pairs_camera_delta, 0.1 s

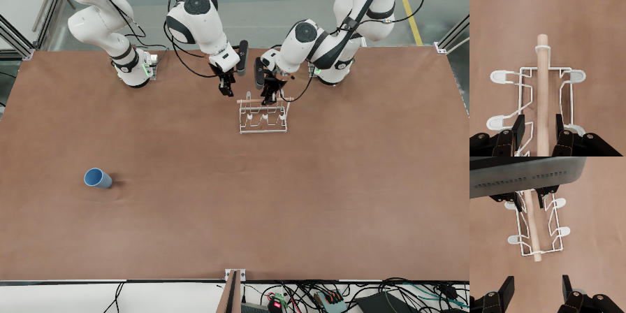R -12 -270 926, 26 36 90, -12 93 -34, 62. L 126 -248 1010, -25 34 91, -3 -94 34, 40. Camera 1057, -2 -35 -94

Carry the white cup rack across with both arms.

R: position x=+41 y=+2 z=+27 rotation rx=-0.7 ry=-1.5 rz=-6.9 grip=+1 | L: position x=+50 y=-15 z=-29 rotation rx=+0.0 ry=+0.7 rz=+0.2 grip=+15
